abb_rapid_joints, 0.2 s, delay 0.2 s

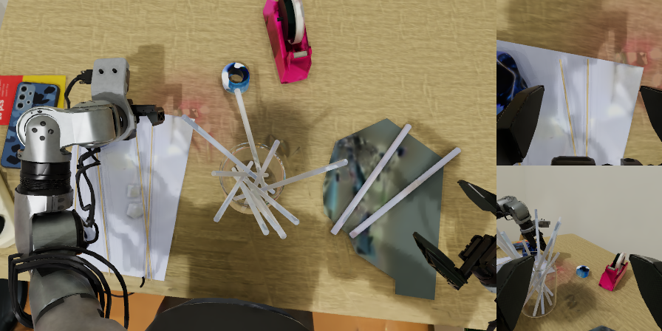R joints 36 -75 -25 -9 87 -34 68, 212 -226 270, 57 81 10, 81 -58 8, 78. L joints -55 48 -4 22 -111 78 65, 342 211 81, 41 -6 -91, 13 -98 13, 80. Camera 149 19 701, 20 -1 -98, 12 -99 4
T_ROB_R: MoveAbsJ [36.3,-75.3,-24.8,-8.7,87.4,-34.0,68.1], vmax, fine, tool0;
T_ROB_R: g_MoveTo 77.8;
T_ROB_L: MoveAbsJ [-55.3,48.0,-3.7,22.1,-110.9,78.3,65.2], vmax, fine, tool0;
T_ROB_L: g_MoveTo 79.7;

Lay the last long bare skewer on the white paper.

T_ROB_R: g_MoveTo 78.6;
T_ROB_L: MoveAbsJ [-57.9,38.6,13.0,26.0,-112.3,90.4,80.6], vmax, fine, tool0;
T_ROB_L: g_MoveTo 81.8;
